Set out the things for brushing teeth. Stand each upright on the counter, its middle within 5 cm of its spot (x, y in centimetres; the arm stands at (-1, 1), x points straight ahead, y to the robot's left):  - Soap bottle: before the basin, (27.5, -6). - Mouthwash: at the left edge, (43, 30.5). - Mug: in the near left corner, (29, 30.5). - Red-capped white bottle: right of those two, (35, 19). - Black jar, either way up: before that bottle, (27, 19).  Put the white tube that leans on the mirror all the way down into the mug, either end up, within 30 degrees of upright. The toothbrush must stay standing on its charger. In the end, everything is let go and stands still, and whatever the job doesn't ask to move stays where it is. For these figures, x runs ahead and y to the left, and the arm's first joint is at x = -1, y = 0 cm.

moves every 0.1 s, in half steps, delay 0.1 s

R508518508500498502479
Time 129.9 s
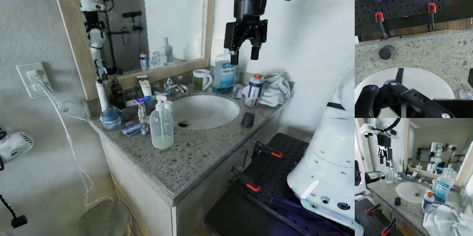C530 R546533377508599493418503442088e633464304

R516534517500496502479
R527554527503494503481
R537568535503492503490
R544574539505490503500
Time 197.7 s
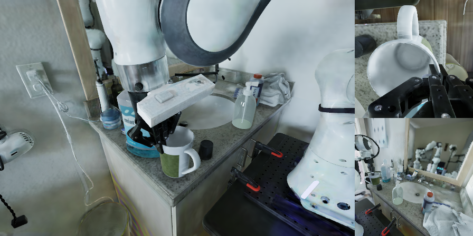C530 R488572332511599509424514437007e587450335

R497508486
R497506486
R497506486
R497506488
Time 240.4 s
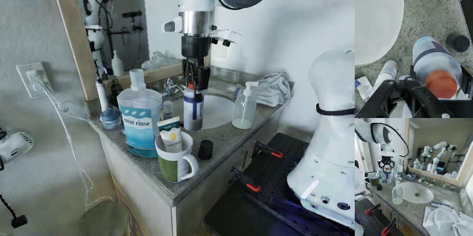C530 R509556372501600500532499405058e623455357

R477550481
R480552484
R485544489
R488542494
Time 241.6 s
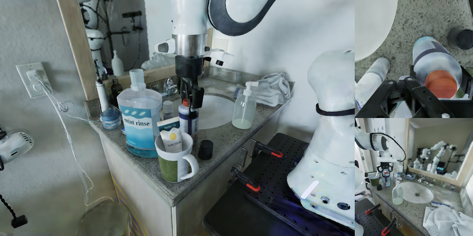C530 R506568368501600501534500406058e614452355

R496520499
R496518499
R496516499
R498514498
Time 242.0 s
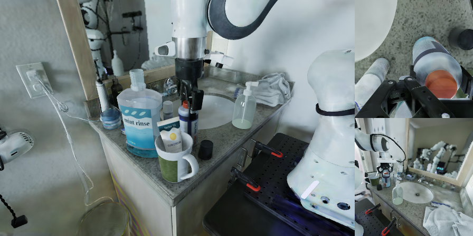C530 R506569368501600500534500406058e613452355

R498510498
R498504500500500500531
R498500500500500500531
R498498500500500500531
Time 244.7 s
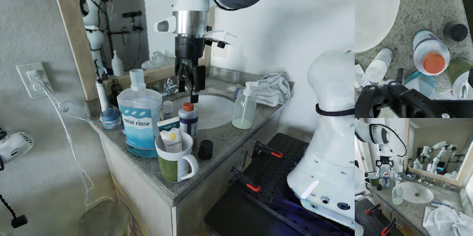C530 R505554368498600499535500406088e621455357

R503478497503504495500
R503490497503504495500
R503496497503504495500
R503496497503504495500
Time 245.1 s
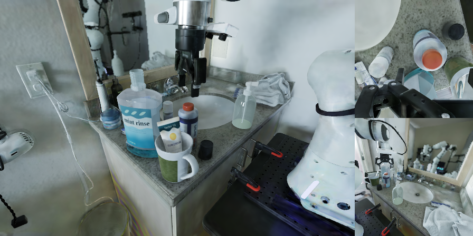C530 R505551369498600499535500406088e623455358

R503496497503504495500
R502496498503504495500
hold
hold
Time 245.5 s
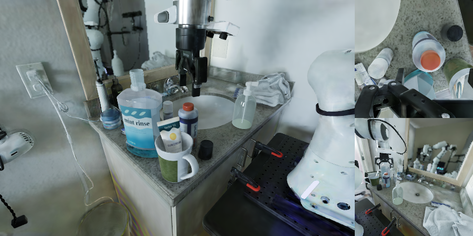C530 R506550368499600500535500406088e623455357

hold
R498502502
R498502500
hold
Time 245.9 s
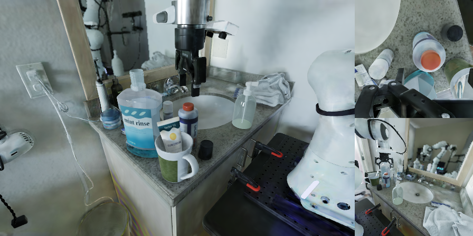C530 R506550368500600500534500406088e622455357

hold
hold
hold
hold
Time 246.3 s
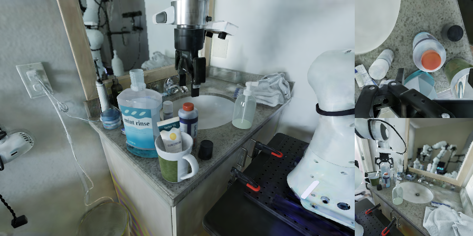C530 R505551368501600500533500406088e621454356

hold
hold
hold
hold
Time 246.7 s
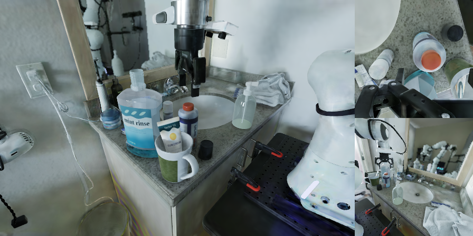C530 R505551368501600500533500406088e621454356

hold
hold
hold
hold
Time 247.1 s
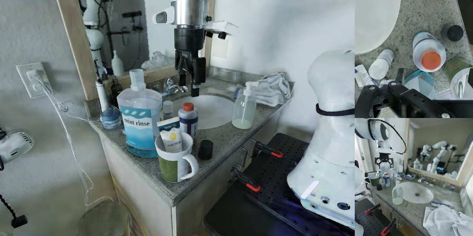C530 R505551368501600500533500406088e621454356

hold
hold
hold
hold
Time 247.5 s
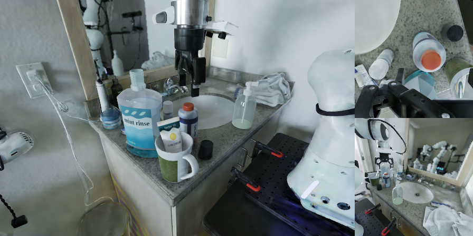C530 R505551368501600500533500406088e621454356

done
